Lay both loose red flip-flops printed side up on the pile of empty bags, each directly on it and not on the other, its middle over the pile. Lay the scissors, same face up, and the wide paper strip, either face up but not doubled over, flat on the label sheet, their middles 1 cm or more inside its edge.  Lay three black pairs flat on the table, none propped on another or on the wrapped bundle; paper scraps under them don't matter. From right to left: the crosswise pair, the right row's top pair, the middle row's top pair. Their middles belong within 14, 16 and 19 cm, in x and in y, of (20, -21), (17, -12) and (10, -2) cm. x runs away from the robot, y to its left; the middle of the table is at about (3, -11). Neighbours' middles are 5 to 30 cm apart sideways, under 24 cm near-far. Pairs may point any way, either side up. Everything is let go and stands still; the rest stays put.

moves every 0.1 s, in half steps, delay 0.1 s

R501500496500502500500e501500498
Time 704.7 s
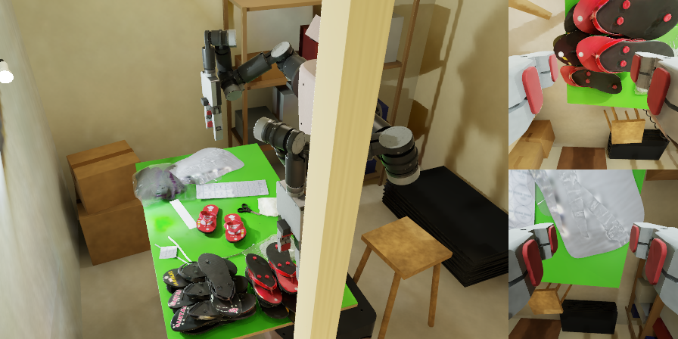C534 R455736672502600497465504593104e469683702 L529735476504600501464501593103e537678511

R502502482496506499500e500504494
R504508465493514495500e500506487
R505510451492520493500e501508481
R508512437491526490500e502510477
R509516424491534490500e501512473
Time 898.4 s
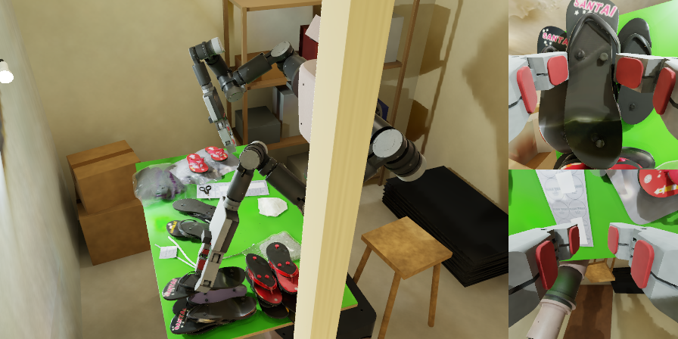C534 R476740643534592482500519598043e468682697 L459752472463590475488522597034e544697493

hold
hold
hold
hold
hold
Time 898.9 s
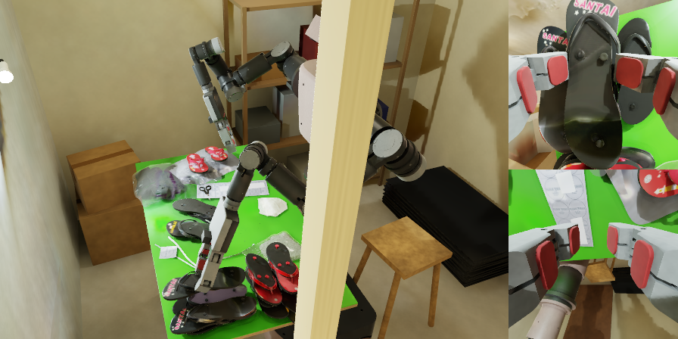C534 R476740643534592482500519598048e468682697 L459752472463590475488522597034e544697493

hold
hold
hold
hold
hold
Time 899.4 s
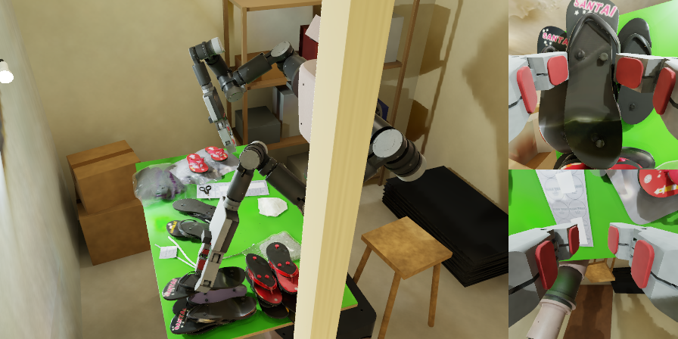C534 R476740643534592482500519598043e468682697 L459752472463590475488522597034e544697493

hold
hold
hold
hold
hold
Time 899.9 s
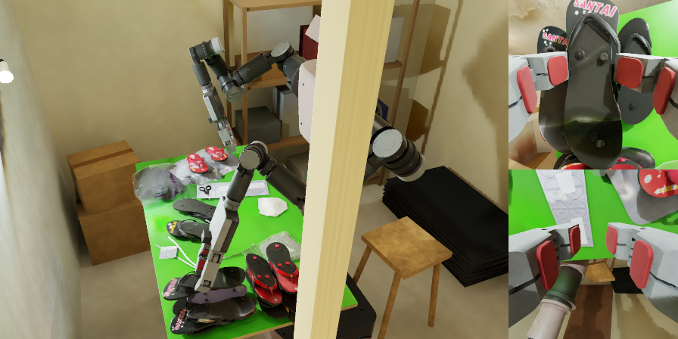C534 R476740643534592482500519598047e468682697 L459752472463590475488522597034e544697493

hold
hold
hold
hold
hold
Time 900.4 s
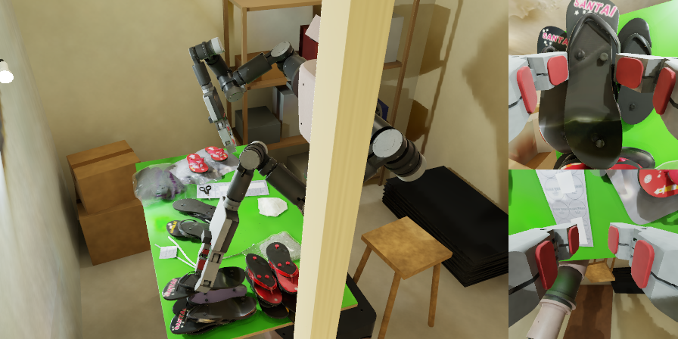C534 R476740643534592482500519598046e468682697 L459752472463590475488522597034e544697493

hold
hold
hold
hold
hold
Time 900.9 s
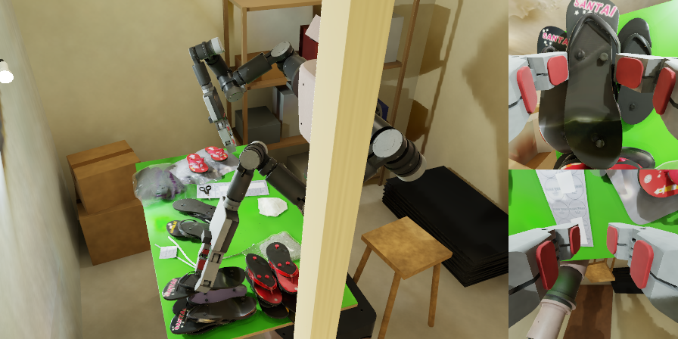C534 R476740643534592482500519598046e468682697 L459752472463590475488522597034e544697493

hold
hold
hold
hold
hold
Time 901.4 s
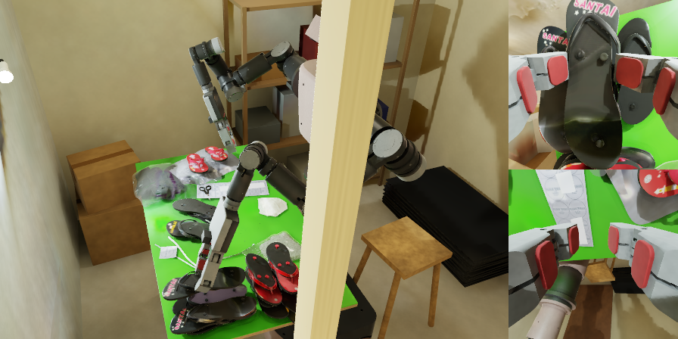C534 R476740643534592482500519598046e468682697 L459752472463590475488522597034e544697493

hold
hold
hold
hold
hold
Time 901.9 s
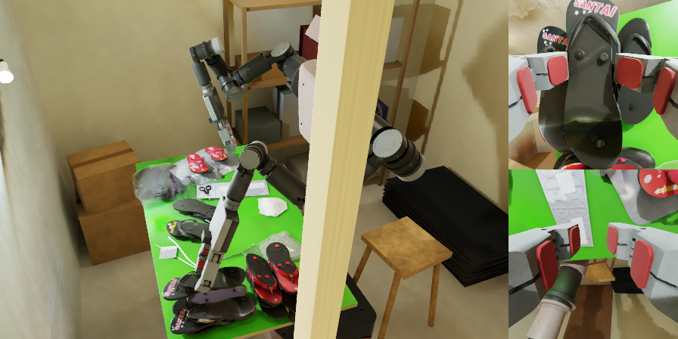C534 R476740643534592482500519598044e468682697 L459752472463590475488522597034e544696494

hold
L494506523e497500509
L477520579501504498490e486492531
L464532640499508496490e476482555
L461534669497508497490e472474571
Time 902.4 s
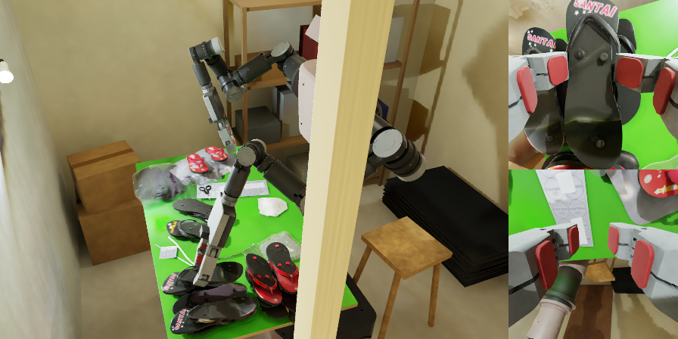C534 R476740643534592482500519598048e468682697 L455756488465590476490522597034e542695499

L469528665495506502490e476472576
L479518633494504504478e484476567
L489508581495504502478e490480545
L497502531497502501478e496490518
L498500506
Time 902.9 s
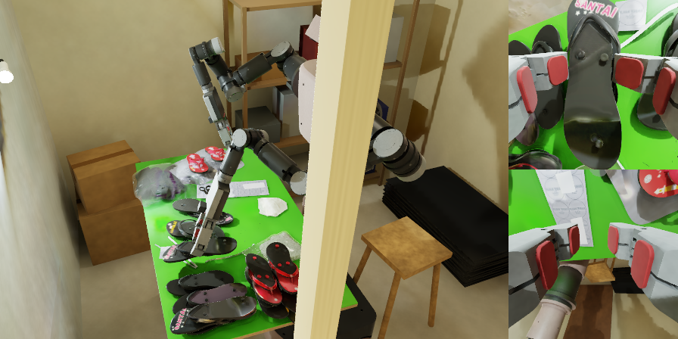C534 R476740643534592482500519598043e468682697 L450761517462589474493525597031e537690513

hold
hold
hold
hold
hold
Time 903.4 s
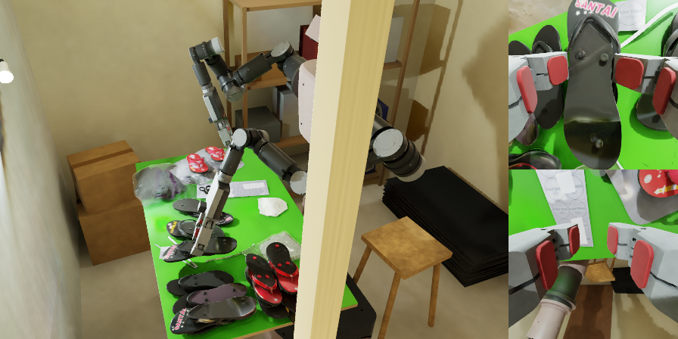C534 R476740643534592482500519598048e468682697 L450761516462589474492525597031e537690513

hold
hold
L504510501
L508522503
L510528502
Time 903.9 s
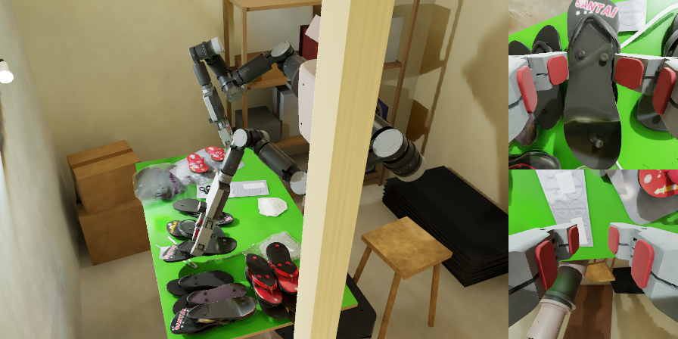C534 R476740643534592482500519598044e468682697 L451763517462589474492525596031e538691513

L506518500
L508518503
L508522503
L509526503
L506518500e509514512
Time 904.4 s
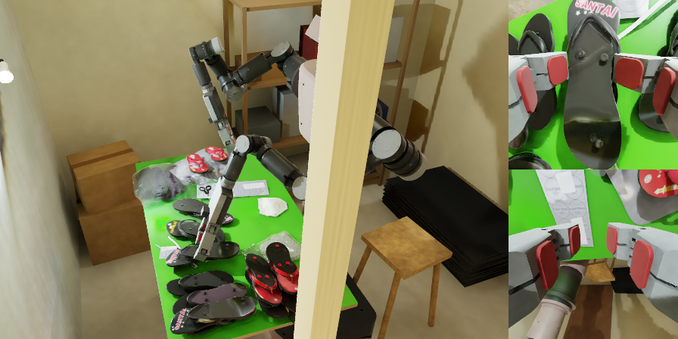C534 R476740643534592482500519598047e468682697 L453768517462589474492525596031e539695513

L503508499501500498540e504508512
L501502503501500498540
L501500503500500500540
L500500500500500500516
L500500500500500500515
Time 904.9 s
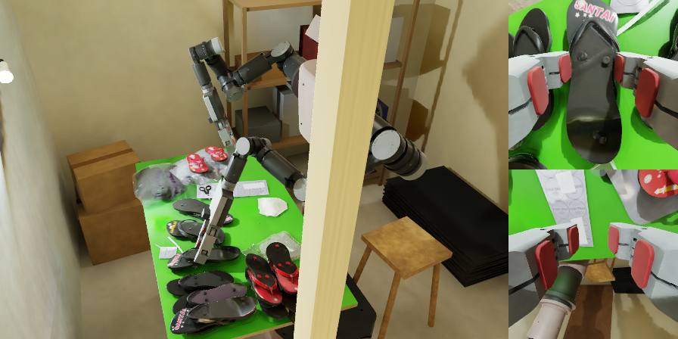C534 R476740643534592482500519598046e468682697 L453769517462589474492525597071e540696514

L500500500500500500505
hold
hold
hold
hold
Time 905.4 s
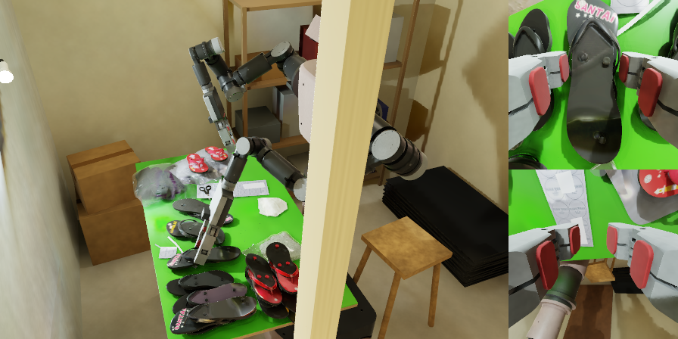C534 R476740643534592482500519598045e468682697 L453769517462589474492525596077e540696514

hold
hold
hold
hold
hold
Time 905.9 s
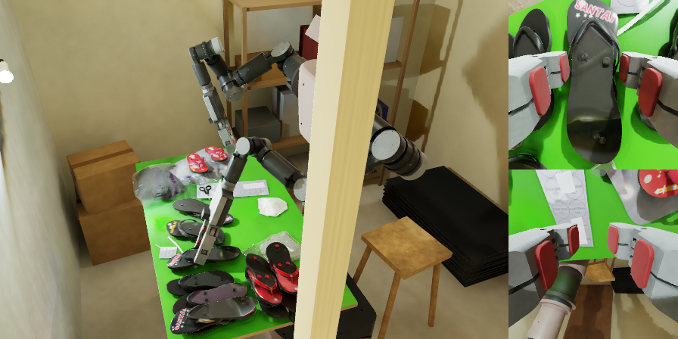C534 R476740643534592482500519598048e468682697 L453769517462589474492525596077e540696514

hold
hold
hold
hold
hold
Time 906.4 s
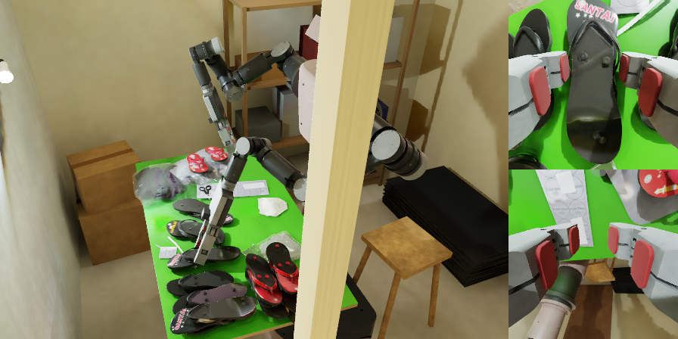C534 R476740643534592482500519598043e468682697 L453769517462589474492525596077e540696514

hold
hold
hold
hold
hold
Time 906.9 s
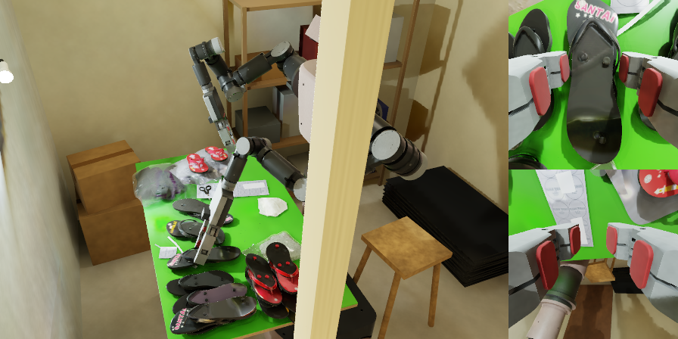C534 R476740643534592482500519598047e468682697 L453769517462589474492525596077e540696514

hold
hold
hold
hold
hold
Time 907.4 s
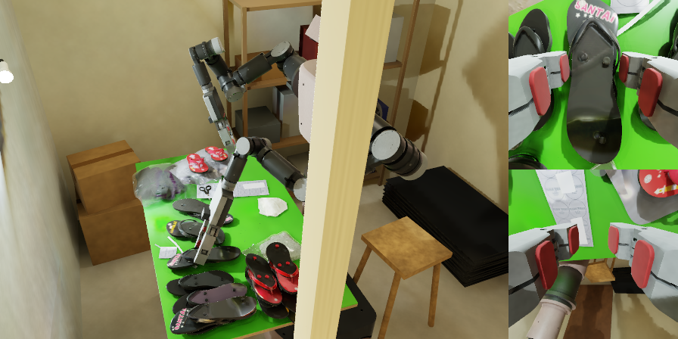C534 R476740643534592482500519598046e468682697 L453769517462589474492525596077e540696514

hold
hold
hold
hold
hold
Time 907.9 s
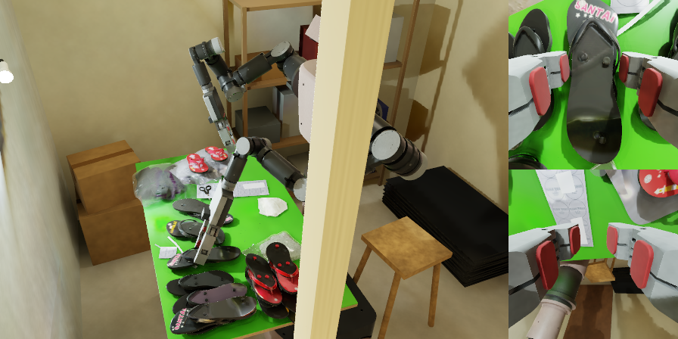C534 R476740643534592482500519598046e468682697 L453769517462589474492525596077e540696514

hold
hold
hold
hold
hold
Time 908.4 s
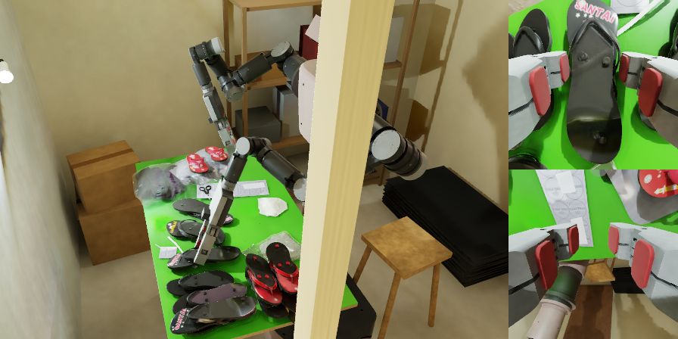C534 R476740643534592482500519598047e468682697 L453769517462589474492525596077e540696514

hold
hold
L502488501
L504476501
L501472503
